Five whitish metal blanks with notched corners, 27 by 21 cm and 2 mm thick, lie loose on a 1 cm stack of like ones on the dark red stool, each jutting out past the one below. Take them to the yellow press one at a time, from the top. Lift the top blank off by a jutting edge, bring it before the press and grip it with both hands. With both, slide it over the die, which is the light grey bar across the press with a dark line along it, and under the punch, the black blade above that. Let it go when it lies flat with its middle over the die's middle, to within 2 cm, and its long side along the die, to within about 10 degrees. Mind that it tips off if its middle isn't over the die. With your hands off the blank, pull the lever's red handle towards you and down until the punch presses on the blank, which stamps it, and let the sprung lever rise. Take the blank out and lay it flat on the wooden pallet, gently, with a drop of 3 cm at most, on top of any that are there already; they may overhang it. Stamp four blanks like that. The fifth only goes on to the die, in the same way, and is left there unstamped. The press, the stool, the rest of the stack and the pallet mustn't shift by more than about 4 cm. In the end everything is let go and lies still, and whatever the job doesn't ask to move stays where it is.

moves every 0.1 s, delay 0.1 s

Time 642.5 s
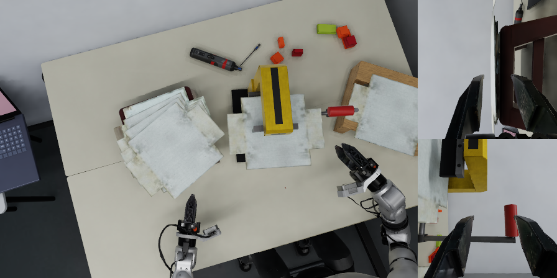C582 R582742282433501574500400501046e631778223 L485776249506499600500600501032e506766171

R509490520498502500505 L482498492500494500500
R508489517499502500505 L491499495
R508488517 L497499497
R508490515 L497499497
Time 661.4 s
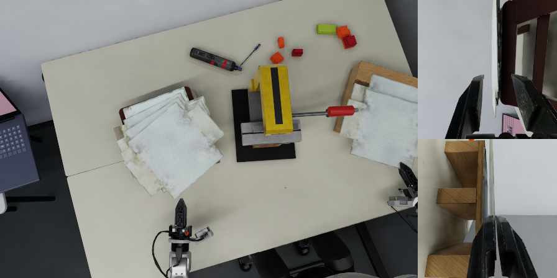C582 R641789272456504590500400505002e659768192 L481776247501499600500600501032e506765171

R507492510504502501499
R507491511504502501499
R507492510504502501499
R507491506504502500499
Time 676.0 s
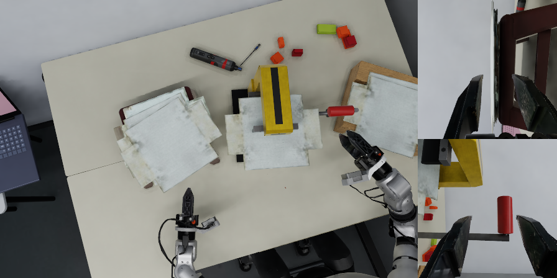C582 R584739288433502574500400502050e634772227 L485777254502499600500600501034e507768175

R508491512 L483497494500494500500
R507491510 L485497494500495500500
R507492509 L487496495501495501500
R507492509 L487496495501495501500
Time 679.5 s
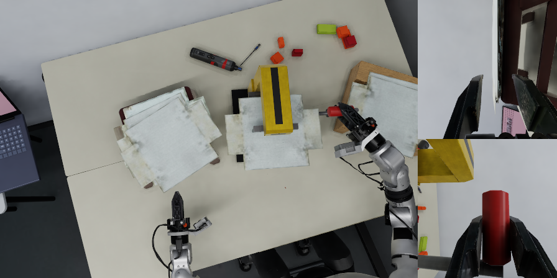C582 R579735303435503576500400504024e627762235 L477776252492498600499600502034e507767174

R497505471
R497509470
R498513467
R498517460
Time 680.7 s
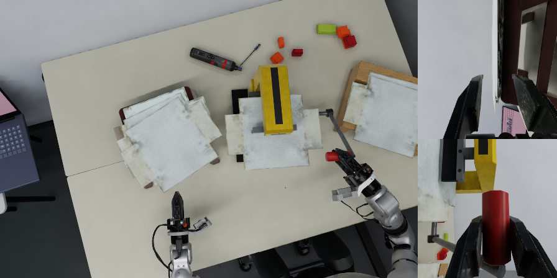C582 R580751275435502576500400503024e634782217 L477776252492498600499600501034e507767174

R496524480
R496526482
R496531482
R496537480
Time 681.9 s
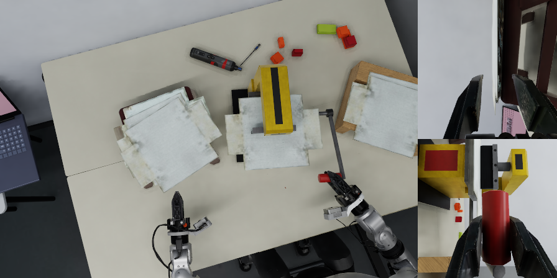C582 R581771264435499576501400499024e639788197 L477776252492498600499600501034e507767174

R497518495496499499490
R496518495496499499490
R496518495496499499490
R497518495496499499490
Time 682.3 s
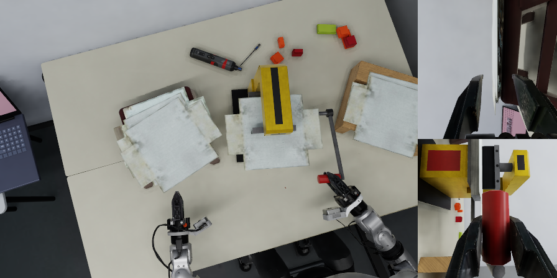C582 R581772264435497576501400497024e639788196 L477776252492498600499600501034e507767174

R498517496495499499490
R497516496494499499490
R497516496494499499490
R497515496494500499490
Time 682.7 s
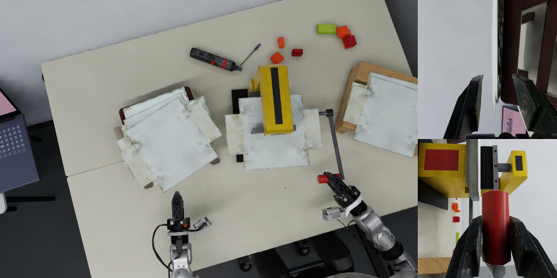C582 R581772264435496576501400495024e639788196 L477776252492498600499600501034e507767174

R497515495494499499490
R497515495494499498490
R497515495494499498490
R497516496493499498490
R498516496493500498490
R498516496493500498490
R498516496493500498490
R498517496493499498490
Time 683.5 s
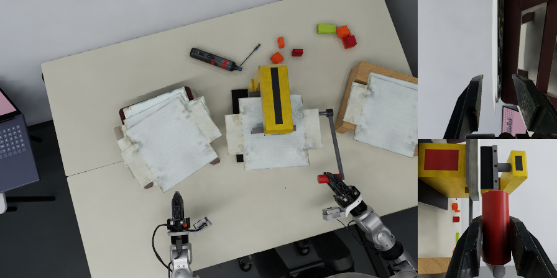C582 R581772264435496576501400495024e639788196 L477776252492498600499600501034e507767174

R498517496493499498490
R497499500493500498490
R497480504494499498490
R496462512494499499490
R495455518495498499490
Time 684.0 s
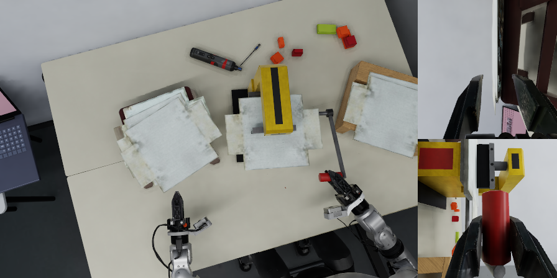C582 R581764267436498576501400498024e637787203 L477776252492498600499600501034e507767174

R495457524495498499490
R495459529496498499490
R495463534497498499490
R495465538
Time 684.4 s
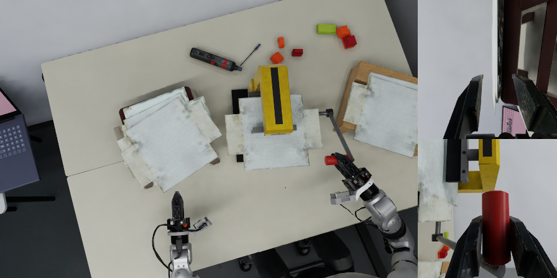C582 R580747279436502577501400502024e633780219 L477776252492499600499600501034e507767174

R495471538
R495477536
R495487521501498499526
R496495508501498499526
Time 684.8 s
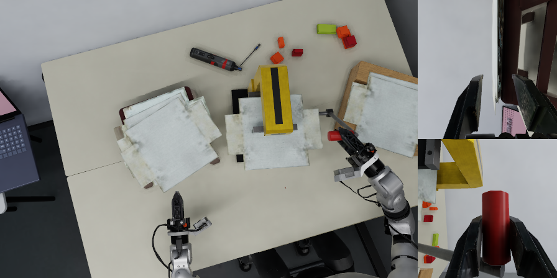C582 R579738291435502576500400503036e630771230 L477776252492499600499600501034e507767174

R497500500501499499522
R499503500
R498502500
hold
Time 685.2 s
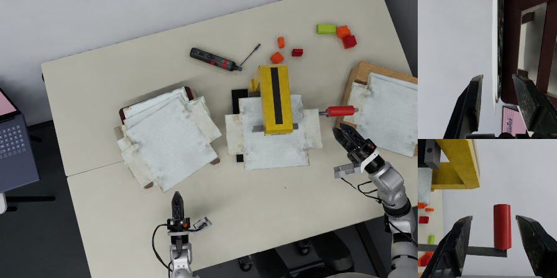C582 R578738291434502575499400503049e630770230 L477776252492499600499600501034e507767174

hold
R506505487
R512510475
R517512465500499501500
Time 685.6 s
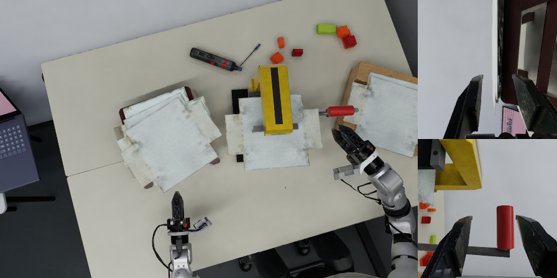C582 R580741288434504575498400504049e631772228 L477776252492499600499600501034e507767174

R513504475
R505506474
R500513471501498501500
R499521465
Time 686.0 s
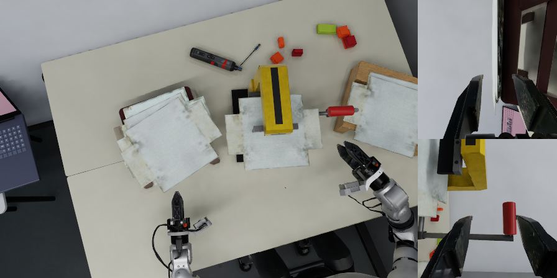C582 R582745278433503574500400504049e635778221 L477776252492499600499600501034e507767174

R499513474
R496514475502499501493
R494522474501498501493
R492529470501497501500
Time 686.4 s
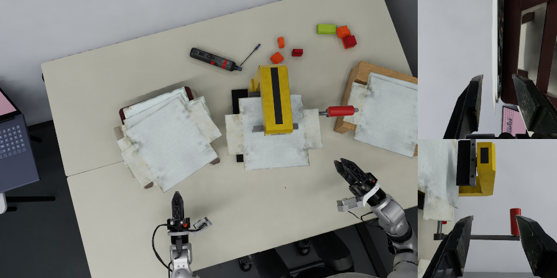C582 R582752269432502573501400504043e637783213 L477776252492499600499600501034e507767174

R493519477502497500500
R488521486502497500495
R484528492501497500495
R481538494500497500500
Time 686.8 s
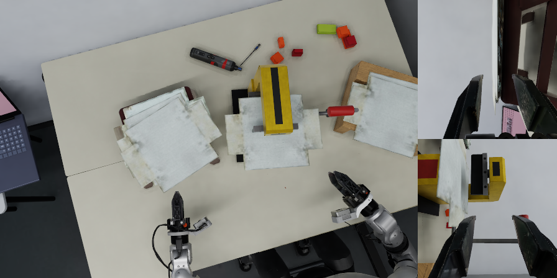C582 R579760263430500571502400502039e637787205 L477776252492499600499600501034e507767174

R485531495
R486525499500497499500
R487521503
R487521504
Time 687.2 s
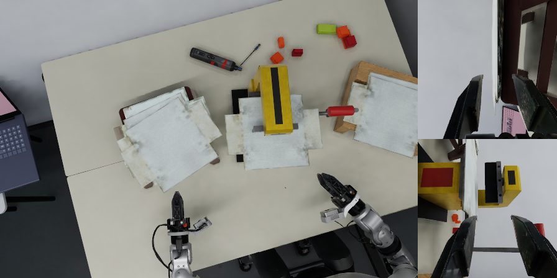C582 R574769264428500570501400501038e636789202 L477776252492499600499600501034e507767174

R489517503499498501500
R491514502
R492511501
R492510500
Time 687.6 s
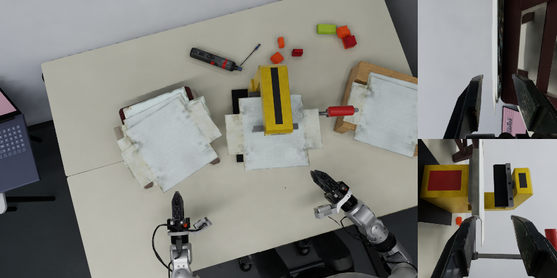C582 R571773266428500569501400501038e634789202 L477776252492499600499600501034e507767174

R493509500
R493509500499498500500
R493508500
R494506499
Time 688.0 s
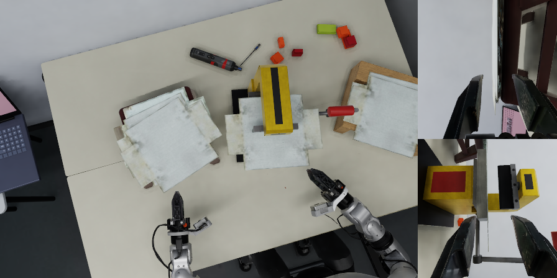C582 R570776267427500569501400501038e633789203 L477776252492499600499600501034e507767174

R496504497
R497502496
R498501496
R498501497
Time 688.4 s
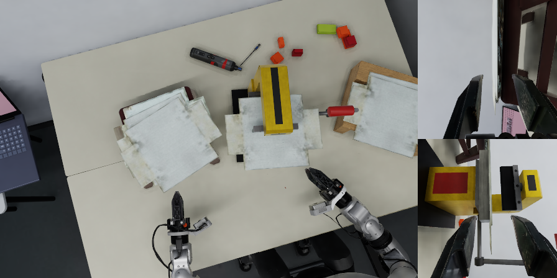C582 R569776267427500568501400501038e633789203 L477776252492499600499600501034e507767174

R498501497
R498501497
R499501498
hold
hold
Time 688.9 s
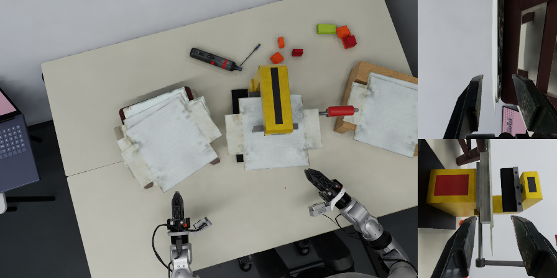C582 R569777266426500568501400502038e632789204 L477776252492499600499600501034e507767174

hold
R492500506500500500495
R485500512500500500495
R481501517500500499490
R482503518500500499492
R488504515500501499493
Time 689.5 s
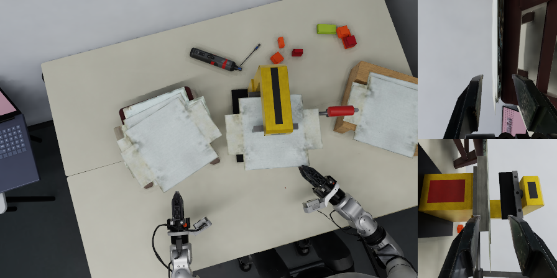C582 R563776270426499567502400501027e628789208 L477776252492499600499600501034e507767174

R492504511
R496502506499501500475
R498499504500500500476
R499499502500500500489
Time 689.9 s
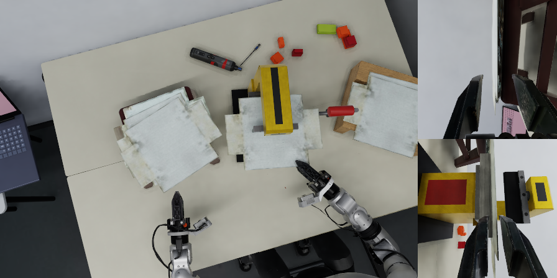C582 R561777273426500567501400501002e626789210 L477776252492499600499600501034e507767174

R499499502
R499499502
R500500502
R500496502
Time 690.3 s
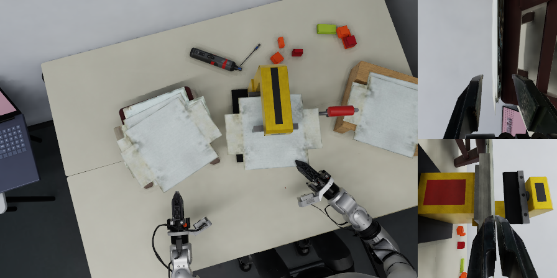C582 R561777273426500567500400501002e626789210 L477776252492499600499600501034e507767174

R500492501
R505488491500502500499
R510484480
R515485469502503501499
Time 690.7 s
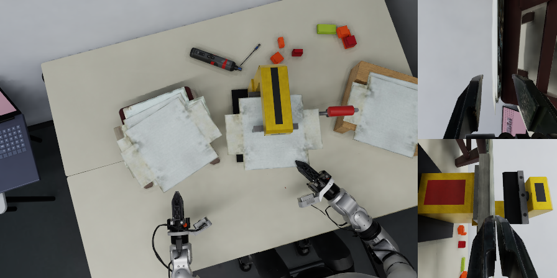C582 R562776270427503568500400504002e627789208 L477776252492499600499600501034e507767174

R516487463503503502499
R516488461504504502499
R510488474504502502499
R511489474504502501499
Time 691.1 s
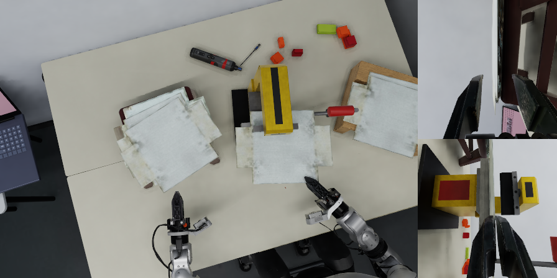C582 R568775259430504571499400505002e631791196 L477776252492499600499600501034e507767174

R516490471504502502499
R521489464504503502499
R526489470504503502499
R532489475503504502499
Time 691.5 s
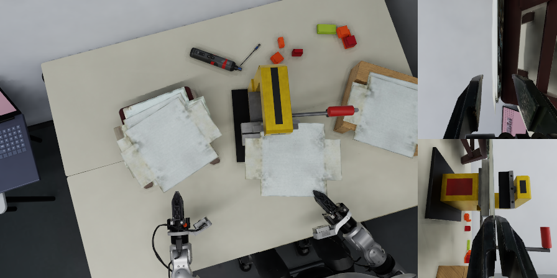C582 R574775249433504574499400504002e636789185 L477776252492499600499600501034e507767174

R533490481503504503499
R537490488503504503499
R539490494503503503499
R538490497503503503499
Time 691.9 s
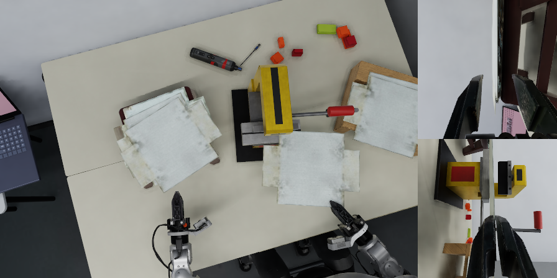C582 R587775244436504577497400503002e646781175 L477776252492499600499600501034e507767174

R539490499503504504499
R541491500503504504499
R540491500503503503499
R541491500503503503499
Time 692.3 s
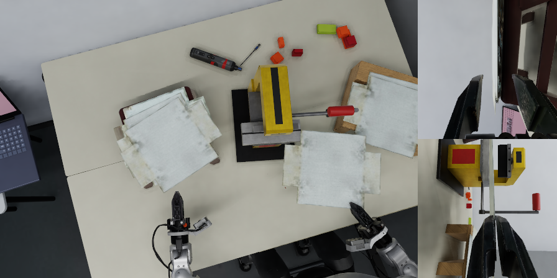C582 R601776243440505579498400505002e654769170 L477776252492499600499600501034e507767174

R541489500504503503499e507472486
R539489500505503503499e504477488
R540491501504504503499
R541492500504504502499
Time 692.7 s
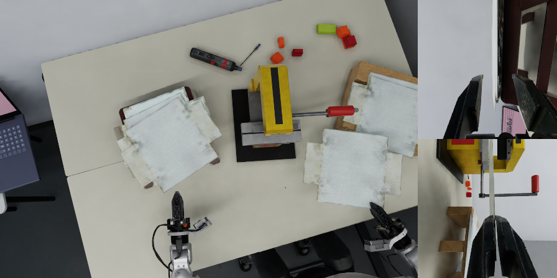C582 R615775243442503582499400503002e657760166 L477776252492499600499600501034e507767174

R540493501503504502499
R541494507503504502499
R541497513503504502499
R538499514503505502499
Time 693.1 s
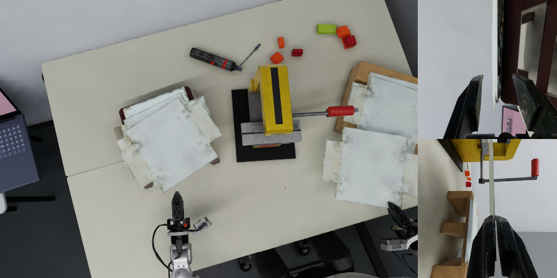C582 R627776244445503583499400504002e659756168 L477776252492499600499600501034e507767174

R534502522503506502499
R528502529503506502499
R524504531502506502499
R521508532501507502499
